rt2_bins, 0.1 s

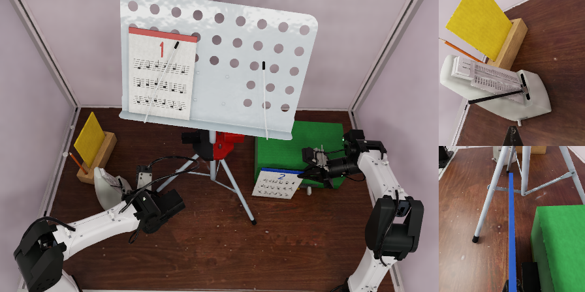R 361 -274 173, 3 86 -51, 100 -6 -3, 4. L 294 258 165, 67 53 -52, 20 -80 -56, 0. Camera -123 -12 1113, 53 0 -85, 1 -100 1

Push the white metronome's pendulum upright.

0 128 128 132 128 128 128 255 128 128 128 128 129 128 255
